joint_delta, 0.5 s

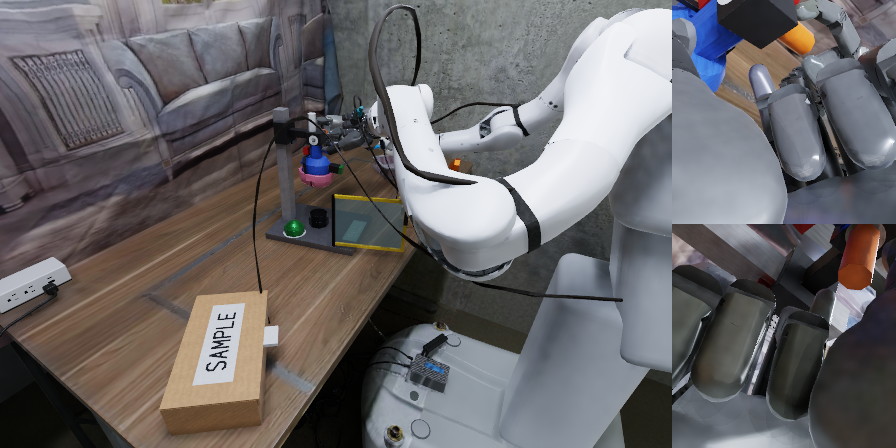R joints -28 -23 -33 -63 27 34 32, 606 14 277, -19 98 0, -98 -19 0, 38, tips -44 -137 236, -43 -187 237, -13 -140 136, 7 -140 130, 21 -146 122. L joints 32 56 30 -138 113 -44 -7, 551 75 267, 96 18 -19, 18 -98 -1, 42, tips -63 145 220, -63 196 221, -25 149 130, -6 151 126, 10 156 118. Camera 98 807 546, 44 -74 -51, -86 -51 0

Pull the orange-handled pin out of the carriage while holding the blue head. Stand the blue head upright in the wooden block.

R497505493490492493490502t500499500i500501500 L469462546565542506528503i500500500
